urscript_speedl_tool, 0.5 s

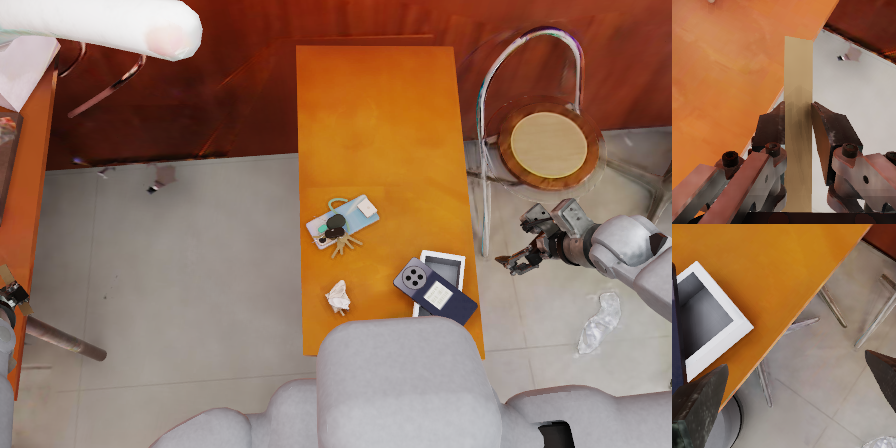R 339 1132 404, -33 88 33, 70 0 71, 88. L -665 1133 321, -35 76 55, 84 -1 55, 18. Camera 1273, -1 93 37, 100 1 0

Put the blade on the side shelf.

speedl(in_tool([0.000, 0.000, 0.000, 0.00, 0.00, 0.00]), a=5) # right
rq_move(0) # right
speedl(in_tool([0.020, -0.086, 0.222, -0.39, -0.35, 0.57]), a=5) # left
rq_move(255) # left
